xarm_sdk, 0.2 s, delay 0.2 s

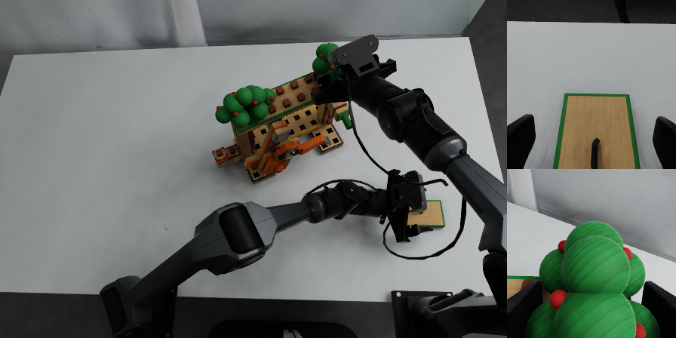R 447 -110 266, 77 35 -53, 42 -91 1, 73. L 225 -320 41, 0 -87 -50, -100 0 0, 86. Camera -2 -2 869, 37 8 -93, 2 -100 -8
right.set_servo_cartesian([446.8, -109.7, 266.3, 179.0, -57.7, 25.7])
right.set_gripper_position(620)
left.set_servo_cartesian([224.7, -319.8, 40.6, -179.9, -60.2, -90.2])
left.set_gripper_position(734)

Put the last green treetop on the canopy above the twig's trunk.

right.set_servo_cartesian([448.8, -108.8, 278.2, 178.8, -59.8, 25.7])
right.set_gripper_position(273)
left.set_servo_cartesian([224.8, -319.8, 40.7, -179.9, -60.2, -90.2])
left.set_gripper_position(723)
